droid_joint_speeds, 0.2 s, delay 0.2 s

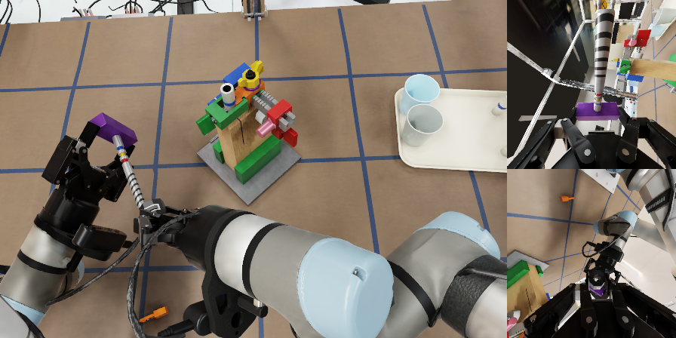R joints 125 -94 129 183 -70 217, 329 128 315, 41 71 -58, -31 70 64, 33. L joints -64 -127 -144 -246 38 61, 476 217 292, 85 -47 25, 12 -28 -95, 81. Camera 170 -22 809, 41 3 -91, -2 -100 -4

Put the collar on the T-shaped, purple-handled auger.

[0.03, 0.06, -0.02, -0.05, -0.03, 0.02, 1.00, 0.00, 0.00, 0.00, 0.00, 0.00, 0.00, 0.54]
